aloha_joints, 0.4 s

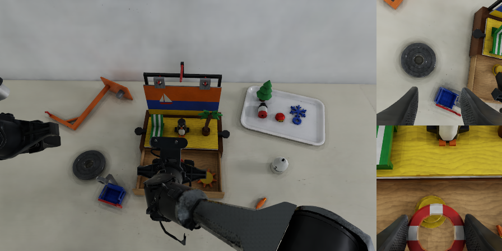R joints 56 126 -79 -60 39 103, 371 27 51, 64 -2 -77, -2 -100 1, 53. L joints 1 75 -61 -12 54 -4, 318 274 236, 44 -15 -88, 13 -96 23, 42. Camera 91 -20 628, 58 2 -81, 4 -100 0
[0.020, 1.314, -1.061, -0.207, 0.944, -0.063, 0.42, 0.974, 2.195, -1.383, -1.053, 0.677, 1.801, 0.53]

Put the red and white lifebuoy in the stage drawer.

[0.020, 1.314, -1.061, -0.207, 0.944, -0.063, 0.44, 0.982, 2.235, -1.394, -1.095, 0.668, 1.846, 0.49]
